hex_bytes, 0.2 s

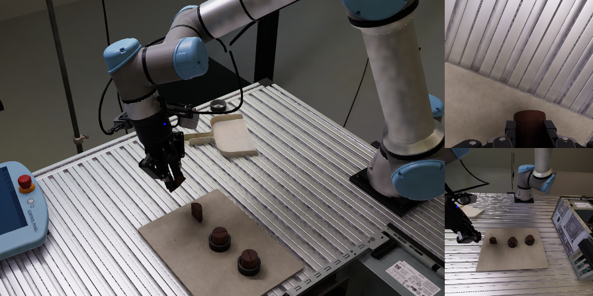R -109 797 906, 28 95 -14, 50 -2 87, 25. Camera 891, 0 62 79, 100 0 0

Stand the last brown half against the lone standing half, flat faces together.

79A78C83267E63A523FFE
